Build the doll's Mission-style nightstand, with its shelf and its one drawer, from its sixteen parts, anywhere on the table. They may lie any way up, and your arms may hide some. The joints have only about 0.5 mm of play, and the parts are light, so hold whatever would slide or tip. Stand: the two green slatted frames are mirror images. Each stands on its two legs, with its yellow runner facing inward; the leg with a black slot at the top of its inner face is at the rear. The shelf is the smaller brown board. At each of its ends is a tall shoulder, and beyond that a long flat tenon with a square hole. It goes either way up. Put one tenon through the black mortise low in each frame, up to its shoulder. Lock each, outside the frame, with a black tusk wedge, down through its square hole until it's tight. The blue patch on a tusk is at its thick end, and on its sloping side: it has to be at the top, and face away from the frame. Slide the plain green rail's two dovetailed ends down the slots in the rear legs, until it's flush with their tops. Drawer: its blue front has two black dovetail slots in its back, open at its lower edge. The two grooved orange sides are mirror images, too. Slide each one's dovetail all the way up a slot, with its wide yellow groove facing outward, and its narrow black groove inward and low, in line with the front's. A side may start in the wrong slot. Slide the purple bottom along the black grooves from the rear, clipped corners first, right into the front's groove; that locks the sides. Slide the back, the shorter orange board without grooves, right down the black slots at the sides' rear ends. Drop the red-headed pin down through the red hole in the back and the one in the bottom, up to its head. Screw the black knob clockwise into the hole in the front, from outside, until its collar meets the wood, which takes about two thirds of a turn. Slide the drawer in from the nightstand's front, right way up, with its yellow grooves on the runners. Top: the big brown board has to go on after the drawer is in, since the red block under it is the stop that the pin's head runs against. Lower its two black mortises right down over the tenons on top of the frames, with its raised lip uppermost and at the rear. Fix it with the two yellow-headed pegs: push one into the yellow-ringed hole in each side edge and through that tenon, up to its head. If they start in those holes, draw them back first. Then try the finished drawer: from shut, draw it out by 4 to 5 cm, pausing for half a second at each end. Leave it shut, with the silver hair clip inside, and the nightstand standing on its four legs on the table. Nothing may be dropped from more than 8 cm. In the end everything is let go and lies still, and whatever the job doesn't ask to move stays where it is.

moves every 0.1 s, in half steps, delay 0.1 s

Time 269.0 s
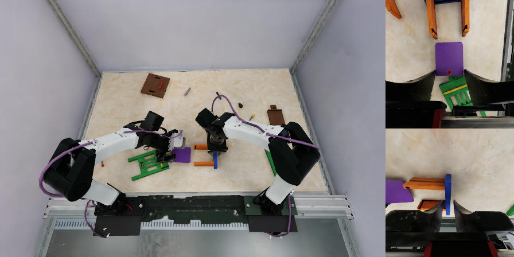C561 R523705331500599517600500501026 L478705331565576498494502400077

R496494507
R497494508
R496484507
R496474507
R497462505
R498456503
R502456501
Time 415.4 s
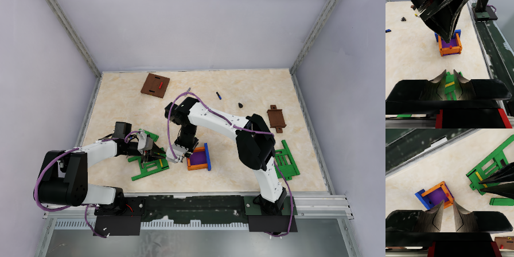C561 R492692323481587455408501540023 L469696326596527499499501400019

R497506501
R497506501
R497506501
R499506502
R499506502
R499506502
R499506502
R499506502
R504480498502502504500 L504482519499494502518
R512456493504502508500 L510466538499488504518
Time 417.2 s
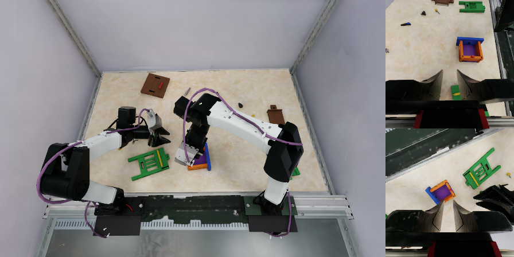C561 R497676319471588463409486539023 L475690349592536517520495402037

R504514498 L523486617498462511500
R504514498 L523488617499462509500
R503512499 L521490615501462510500
R500508500 L521492613501462510500
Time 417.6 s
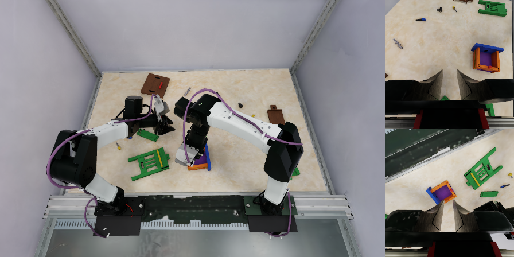C561 R498677319471588463409487540023 L478690362587541527533493406037

R499506502 L521492613501460510500
L521490613501460510500
L521490613501460510500
L521494613499460509500
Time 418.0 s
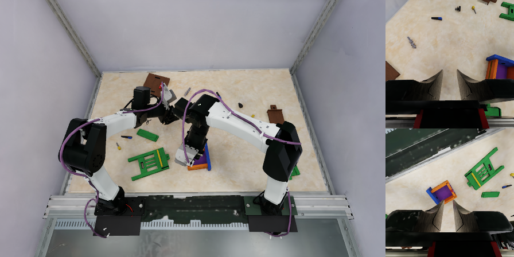C561 R498678319472588462409488540023 L482691379578548540549494413037

L520498607498460511500
L516504602495462511500
L515506599495462511500
L515508599495462511500
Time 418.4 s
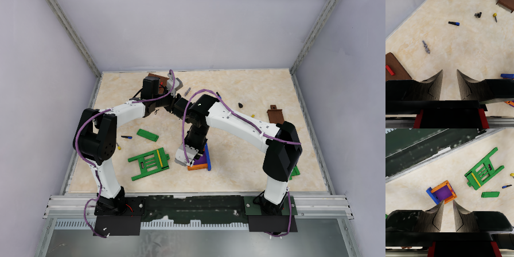C561 R498678319472588462409488540023 L486692395569552550561496421037

L516508598493460510500
L516512595493460510500
L516512595493460510500
L513514588495462511500
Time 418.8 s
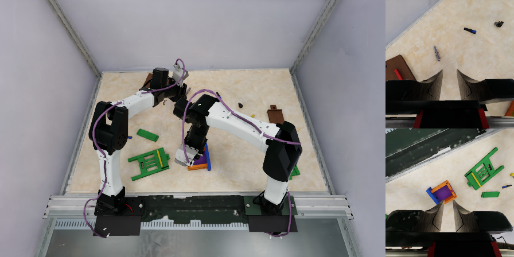C561 R498678319472588462409488540023 L489694410558557558573497431037

L510516582495464511500
L508518568495468511500
L507516555494472508500
L504512544496476507500
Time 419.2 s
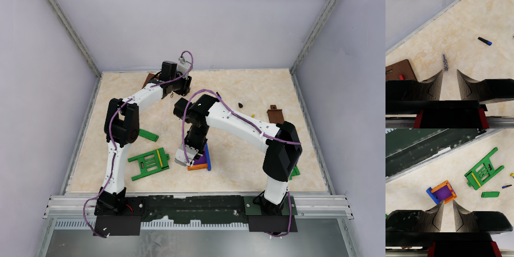C561 R498678319472588462409488540023 L491698421547561563581499441037

L503506528498482503500
L502506523501484503500
L504506519502486504500
L506504523503488502500
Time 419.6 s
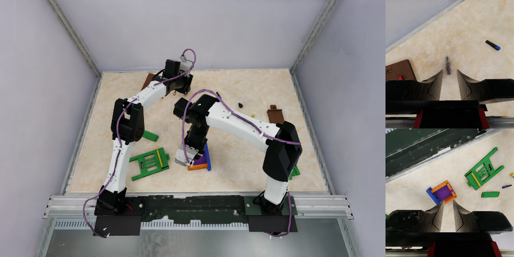C561 R498678319472588462409488540023 L491700424543564564583499445037

L509504523504488501500
L510502521504488501500
L507502522504488501500
L509498523506490502500
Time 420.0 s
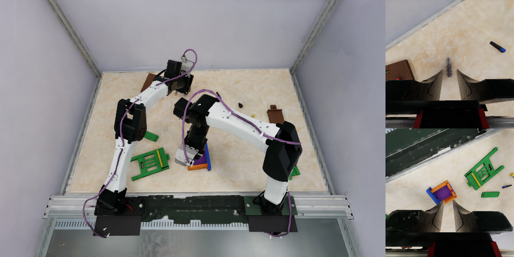C561 R498678319472588462409488540023 L491703426541565564585499447037

L508494517506490502500
L507492514506492502500
L508488510506492499500
L507486512507494497500
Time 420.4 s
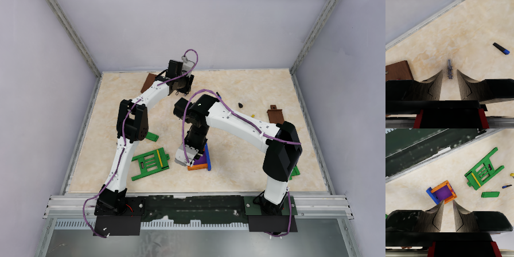C561 R498678319472588462409488540023 L492704427539566564586500448037

L507486512507494497500
L507486512508494498500
L508486510507494500500
L508486510507496500500
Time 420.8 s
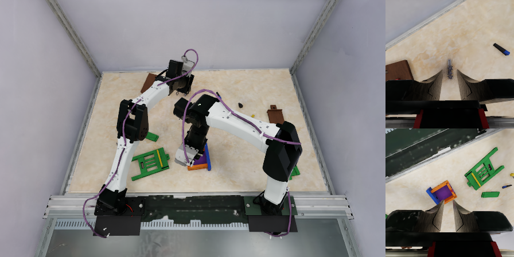C561 R498678319472588462409488540023 L492704427538566565587500450037

L508486510507498497500
L502488511507500497500
L499494509
L497498505
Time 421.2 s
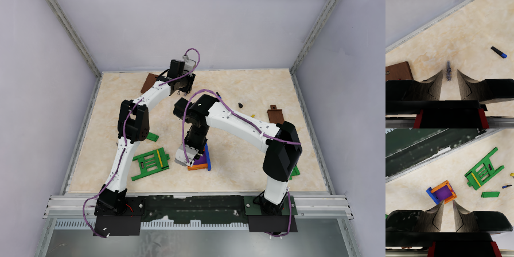C561 R498678319472588462409488540023 L493702428538564567587501450037

L494502501
L493504500
L494506498
L494506498
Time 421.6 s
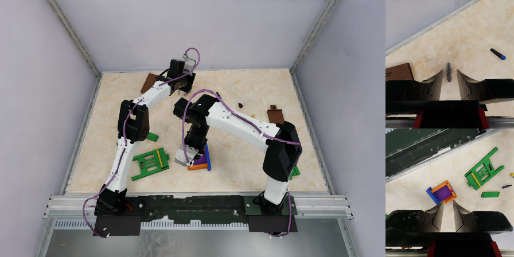C561 R498678319472588462409488540023 L494702429538563568587501451037

L495506497
L495506497
L498506496
L498506496
L498506496
L495518497
L494524498
L493526503
L496514507
L496514509
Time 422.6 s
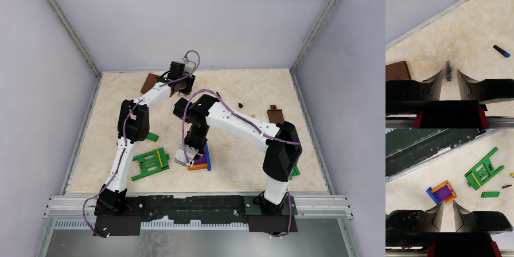C561 R498678319472588462409488540023 L493705428537564567587501451037

L496520507
L494528506499500502500
L495532504
L494530506
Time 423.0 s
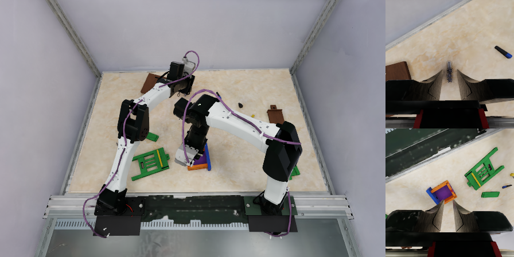C561 R498678319472588462409488540023 L493706428537564567587501451037

L497522505
L497512505
L497508505
L498510503
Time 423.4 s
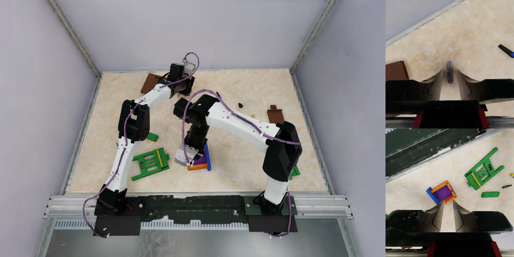C561 R498678319472588462409488540023 L492708428537564567587501451037

L498510503
L498510503
L496510502
L497508501
hold
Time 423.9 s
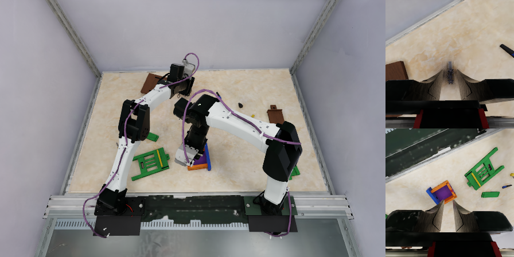C561 R498678319472588462409488540023 L492710429537564567587501451037

hold
hold
hold
hold
L503500499500500500471
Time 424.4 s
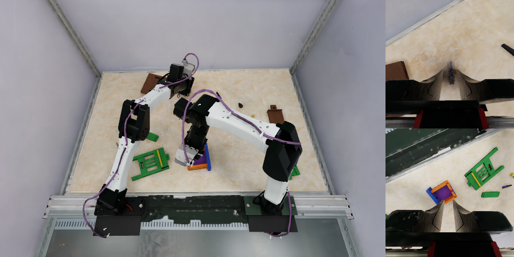C561 R498678319472588462409488540023 L492710429537564567587501451037

L503498499501500498471
L503498499501500498479
L502498501501500498492
L499498497498500499492
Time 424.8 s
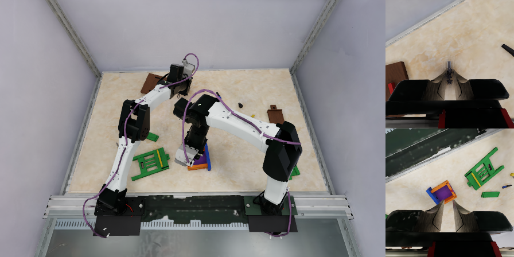C561 R498678319472588462409488540023 L492710429537563568587502451017

L501500496497500501492
L501482496
L501464496
L498446496
L498430496
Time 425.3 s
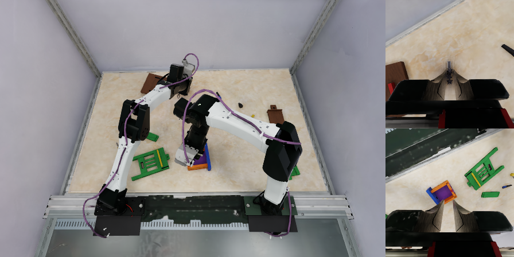C561 R498678319472588462409488540023 L491710429537565567587501451017

L500430500
L502434504
L501442506505498496490
L501444506507498497490
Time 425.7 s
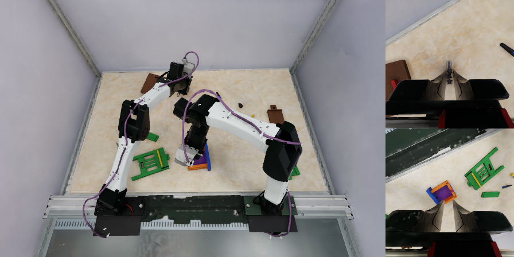C561 R498678319472588462409488540023 L491708428536567565587501451017

L502442508508498496490
L502440508508500496490
L501440510508498496490
L502442511509500497490
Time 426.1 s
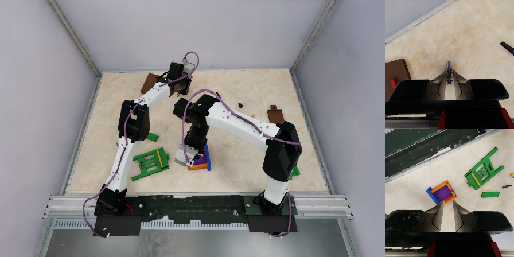C561 R498678319472588462409488540023 L491707428536567565587501451017

L504452508508500496490
L502470504505500496490
L500494500
L501512498
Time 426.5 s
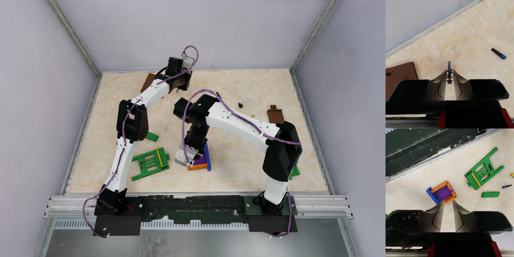C561 R498678319472588462409488540023 L492699429537563568587502451017

L501520498
L501520498
L501520498
L501520498
L501518498
L501518498
L501518498
L501518498
R513480502 L504492486
R527462503 L505468474
R545448494503502502500 L507452450495502504490
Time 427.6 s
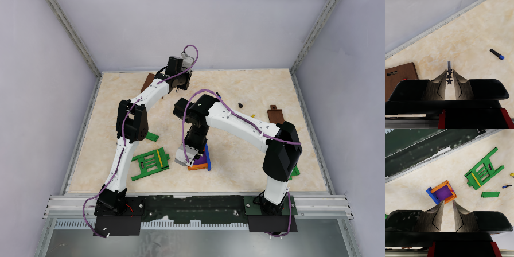C561 R498678319472588462409488540023 L492699429538563568587501451017

R561442481 L510436427495502504490
R573440467504498505500 L515414414498504503490
R583446455505496503500 L522402406503504502490
R587460450 L522410406503504502490
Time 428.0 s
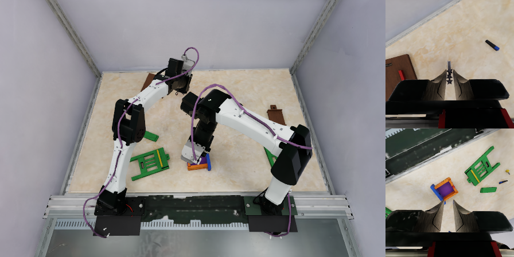C561 R504670319468588465410484541023 L492696420538568563586499449017

R587472450501496498500 L516430405
R585478449501496498500 L512448407501502506490
R585482449503496499500 L509460407
R584482446 L511458409501500506490
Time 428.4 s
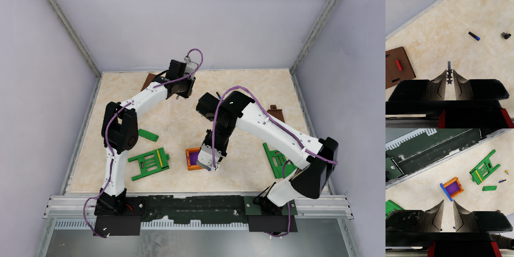C561 R516664312467588467411481541023 L496689403540570560584499445017

R564488459 L508460438
R562492457501496498500 L508458438504498501490
R565496457 L504466430503498502490
R578498449501496498500 L501476409499498504490
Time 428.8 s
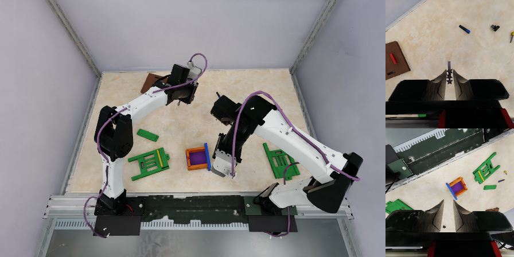C561 R523661307465588469411479540023 L498686394540570559583499444017

R561494459 L506472434
R540498469 L510466435505500503490
R521506480496496495500 L505472428502498504490
R512514489494496494500 L500484411500498507490
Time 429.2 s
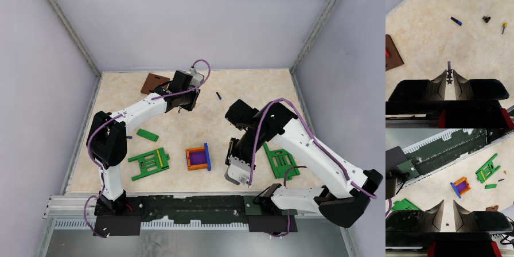C561 R531659303463588471411476539023 L500684382541572557582499443017

R512514489494498494500 L502482429
R512514489494498494500 L502484429501498506490
R511510491496498495500 L497490426499498504490
R506504494 L492500408497498508490
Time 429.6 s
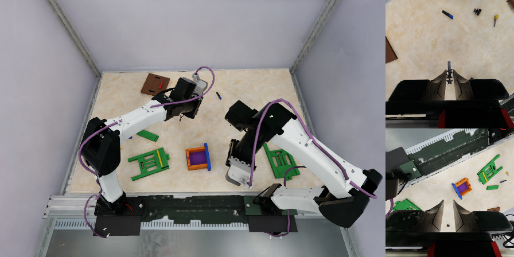C561 R532660302465588469411478539023 L502682371542572555581499441017

R504502498 L496494427498498506490
L499492427500498507490
L496498427500496507490
L491508410498498511490
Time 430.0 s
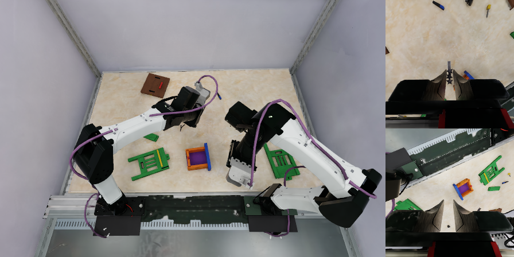C561 R532661302466588468410479539023 L504682361543573553579498439017

L491506427497498508490
L492506430497498508490
L489512430499496509490
L489520413498496511490
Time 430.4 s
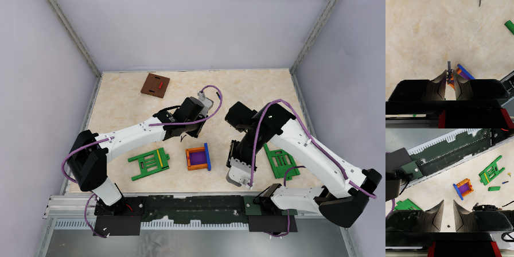C561 R532661302466588468410479539023 L506683350543575551578497438017

L489516427499498509490
L490520433500496507490
L487528441500494507490
L487538436502494508490
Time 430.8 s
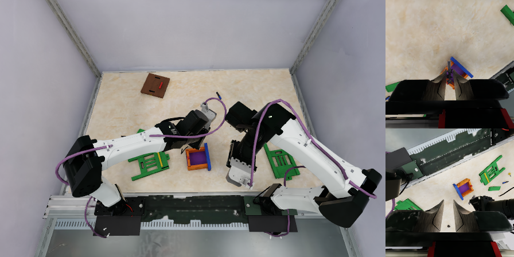C561 R532661302466588468410479539023 L507687337542578547577497436017

L495548443503496507490
L496550463505494503490
L495544489507492500490
L496540502508492498490
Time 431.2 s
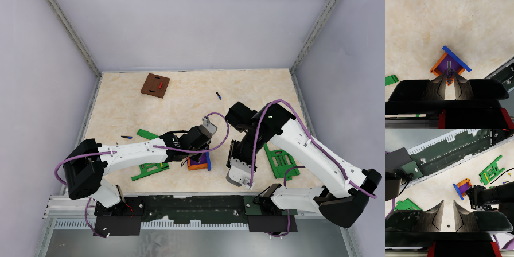C561 R532661302466588468410479539023 L506695328540580545576498435017

L497538508507494500490
L497542508508496503490
L496550507507496504490
L494554506506496506490
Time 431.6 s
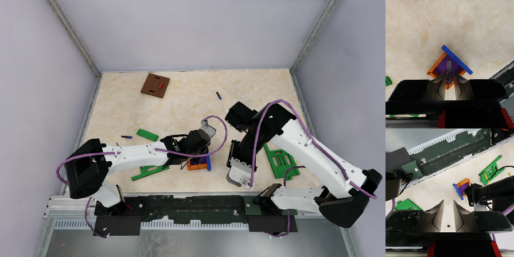C561 R532661302466588468410479539023 L507699328542578546577497436017

L492544504506496506490
L493534507507496504490
L491524506507496504490
L491524506507496504490
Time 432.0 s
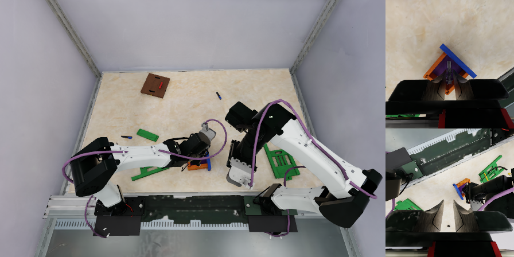C561 R532661302466588468410479539023 L507704328542578546577497436017

L489524505506496506514
L486522503504496508512
L486520503504496508510
L484516502504496508500
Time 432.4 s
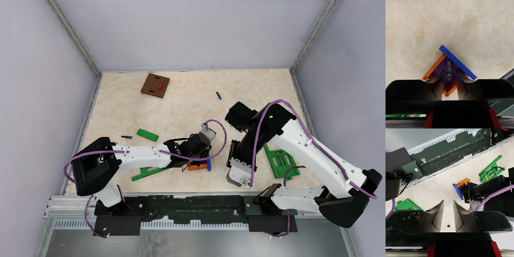C561 R532661302466588468410479539023 L508705328543578546577496436028

L483518503504496508500
L482518502503496509500
L484506502503496509500
L490490501503498507500
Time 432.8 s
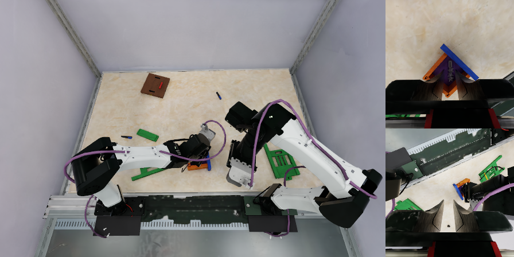C561 R532661302466588468410479539023 L507706329541578548578498437028

L494470498
L496454495
L499452497
L507436500
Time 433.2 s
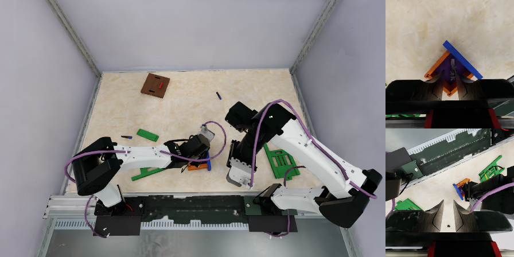C561 R532661302466588468410479539023 L505706328537580548578501438028

L508430503503500495500
L509430501
L507438500
L506444499
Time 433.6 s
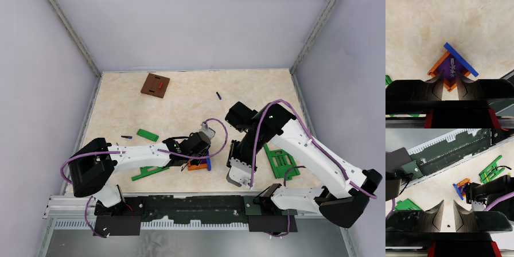C561 R532661302466588468410479539023 L505701329538579548578501438028

L503448499
L504446501
L506442502503502495500
L506440502503502495500
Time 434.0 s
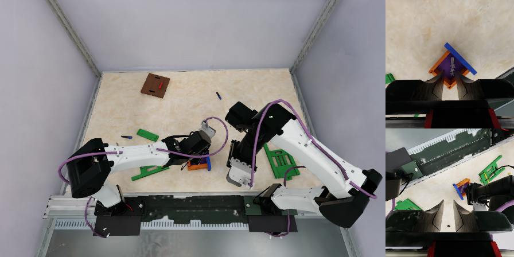C561 R532661302466588468410479539023 L505699328537580547578501438028

L506444502503502495500
L506450502503502495500
L506456502503502495500
L504460501
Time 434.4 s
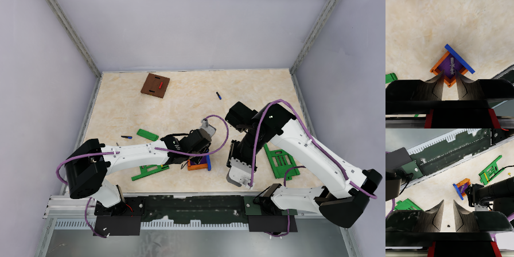C561 R532661302466588468410479539023 L505697328537580548578501438028

L506460502503502495500
L507460500503502495500
L509462501504502493500
L504476501
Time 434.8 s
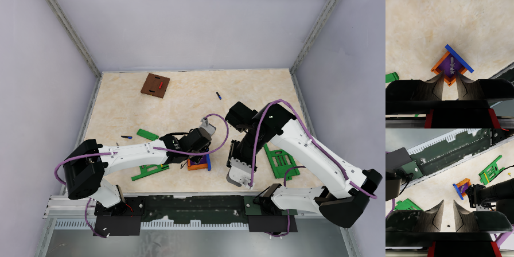C561 R532661302466588468410479539023 L506693329539578548578500438028

L501494498
L497506498
L498508499
L498508499
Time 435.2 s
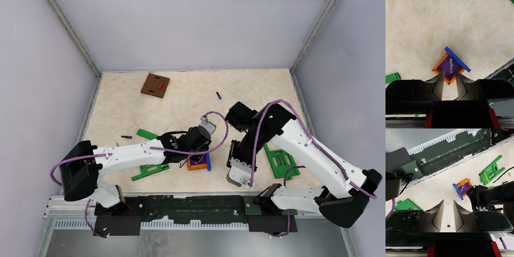C561 R532661302466588468410479539023 L506691329540578549578499437028

L500508500
L500508500
L500506500
L500506500
L500506500
L500506500
L481490499496504507528
L465472498492510512528
L436472495487518520521
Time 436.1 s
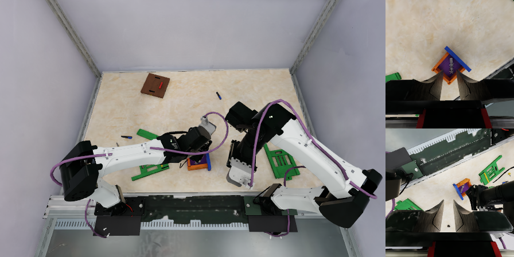C561 R532661302466588468410479539023 L505691328538579548577502436055

L418468493482524524500
L423472492485522519500
L419484484481526521500
L415494479479530524500
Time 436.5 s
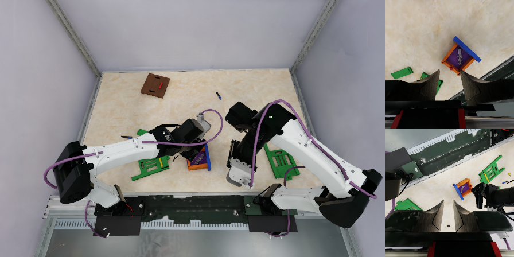C561 R532661302466588468410479539023 L495689329533585541572506431056

L428498481479526520500
L420500483479526520500
L418502479479528520500
L430500479480526515500
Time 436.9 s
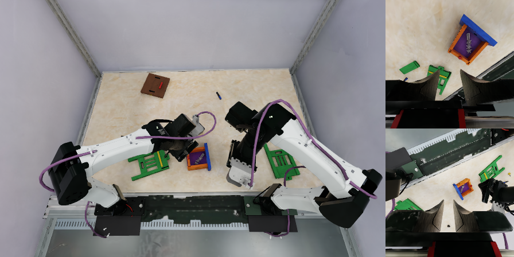C561 R532661302466588468410479539023 L484690328525592531563509423056

L421508478478526519500
L414518474476528522500
L422520472477526520500
L416528470476526522500
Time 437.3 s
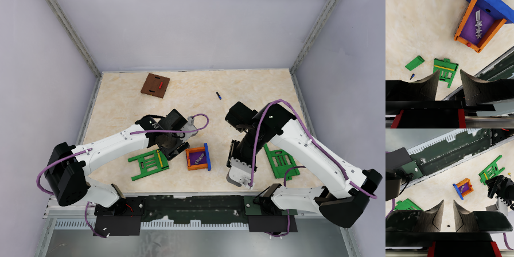C561 R532661302466588468410479539023 L473691329518596522553509415056

L410536466474528524500
L417538466473524523500
L420540468474522521500
L435538468476520518500
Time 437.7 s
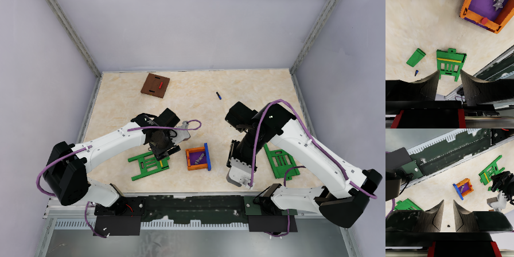C561 R532661302466588468410479539023 L462694328509599514542509410056

L440540467477518516500
L447540467478514514500
L457538471479510513500
L465536474482508509500
